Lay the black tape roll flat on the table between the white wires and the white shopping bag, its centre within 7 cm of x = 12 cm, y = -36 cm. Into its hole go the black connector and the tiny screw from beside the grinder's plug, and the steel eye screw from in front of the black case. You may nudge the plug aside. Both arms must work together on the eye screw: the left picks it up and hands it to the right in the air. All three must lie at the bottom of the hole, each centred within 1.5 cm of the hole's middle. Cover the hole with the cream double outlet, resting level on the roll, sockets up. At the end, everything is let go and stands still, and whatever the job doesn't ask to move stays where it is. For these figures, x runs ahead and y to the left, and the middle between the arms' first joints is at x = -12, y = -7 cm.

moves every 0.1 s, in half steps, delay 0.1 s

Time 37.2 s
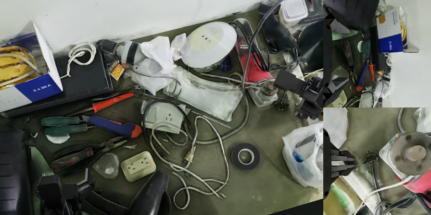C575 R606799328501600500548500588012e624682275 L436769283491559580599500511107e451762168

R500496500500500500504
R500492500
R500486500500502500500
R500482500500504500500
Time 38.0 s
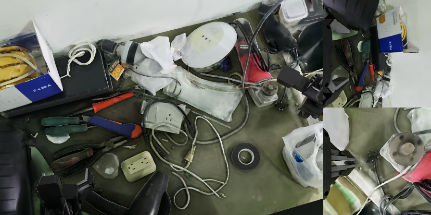C575 R606794328501600499557500582012e625681274 L436769283491559580599500511107e451762168

R501480506502514500500
R499484504502510500500
R501492502500506500500
R499496504
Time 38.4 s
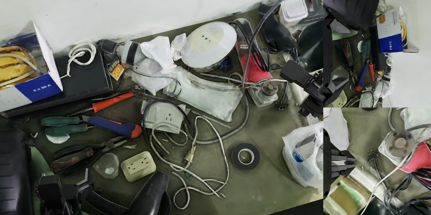C575 R606791328501600500563500577012e625680273 L436769283491559580599500511107e451762168

hold
hold
hold
R490500500e498498501
R462502495501496504500e492492506
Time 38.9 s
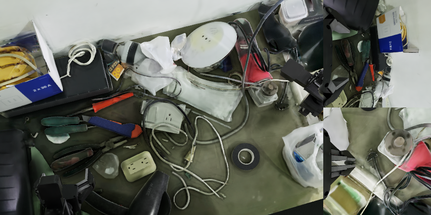C575 R605791328500600500564500577012e624679274 L436769283491559580599500511107e451762168

R427504486504492507500e485484513
R400504471504490507500e477478519
R385504455502490507500e469474523
R382502442501492506500e463470526
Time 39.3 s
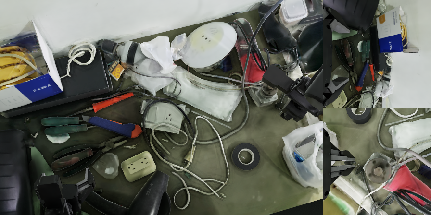C575 R585792323494600503560501580012e620676277 L436769283491559580599500511107e451762168

R392502428499496504500e461468525
R411500418e459468523
R433498411497502495500e460468519
R457496415496506491500e461472517
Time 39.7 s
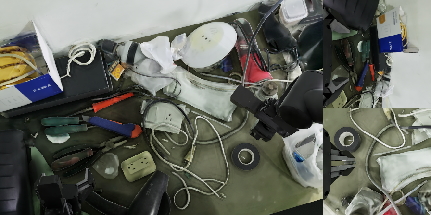C575 R566792307494600502561502579012e612670282 L436769283491559580599500511107e451762168

R475496428497506489500e466476514
R489496444496504491500e473482510
R496498466498502493500e484490504
R501498486e493496502
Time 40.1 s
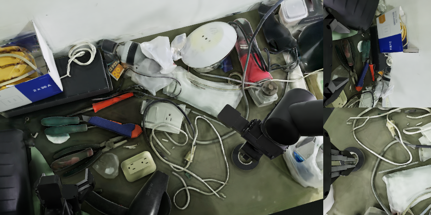C575 R562791296500600500564500577012e607666284 L436769283491559580599500511107e451762168

R499500496
hold
hold
hold
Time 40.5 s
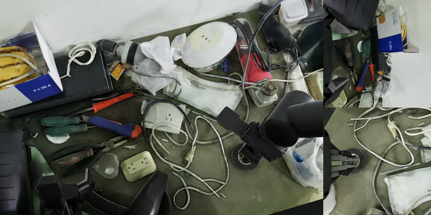C575 R562791296500600500564500577012e606666285 L436769283491559580599500511107e451762168

R502502499
R502504499
R502510499
R502514499e516526500
R502510499e519526497
R498508500
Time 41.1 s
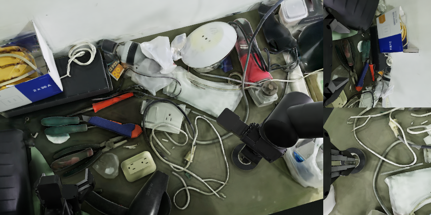C575 R562793295501600500564500577012e607669285 L436769283491559580599500511107e451762168

R500510502
R500506502
R500504502
R500504502e511512499
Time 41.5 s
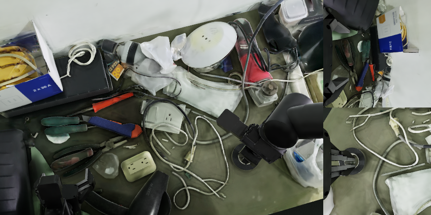C575 R562794295500600500564500577012e609671285 L436769283491559580599500511107e451762168

R500502502500500500514e511512497
R500500502500502502506
hold
hold
